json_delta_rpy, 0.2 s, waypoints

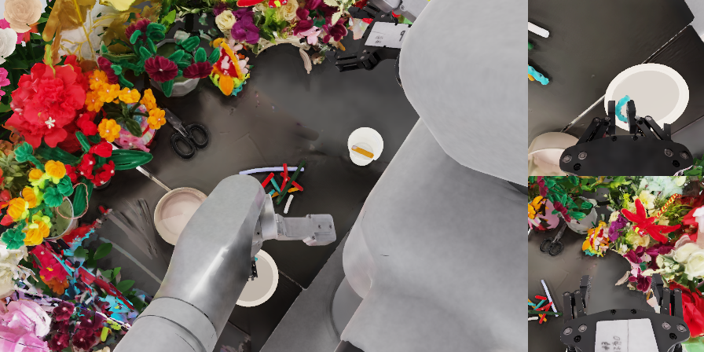R 268 -226 229, 82 11 -56, 15 -99 3, 70. L 220 95 25, 0 -1 -100, -72 70 -1, 12. Camera 63 261 1249, 17 -23 -96, -81 -59 0

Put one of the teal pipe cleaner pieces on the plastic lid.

{"left": {"position": {"x": -2.8, "y": 2.6, "z": -3.3}, "rotation": {"roll": 0.5, "pitch": 0.1, "yaw": 0.0}, "grip": 0.39}}
